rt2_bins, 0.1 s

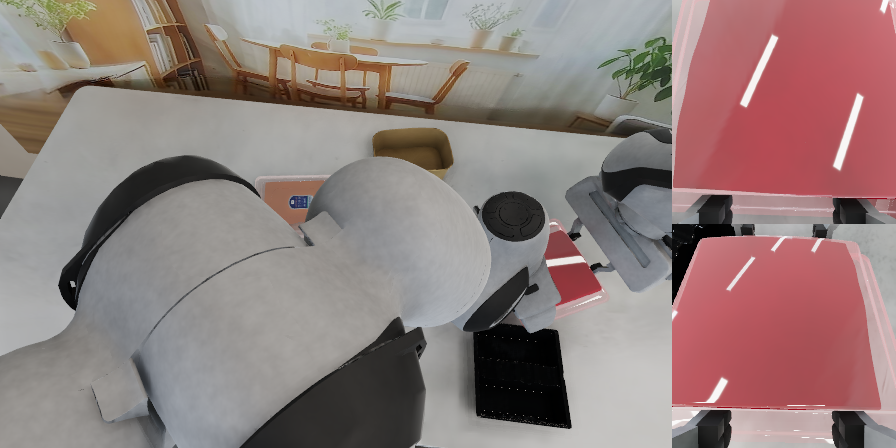R 536 -386 89, -15 32 -94, 88 48 1, 54. L 466 -252 74, 15 -30 -94, -88 -48 1, 53. Camera 137 2 768, 49 7 -87, 16 -99 1

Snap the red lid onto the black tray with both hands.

0 120 128 128 128 128 123 77 122 129 128 128 128 124 78
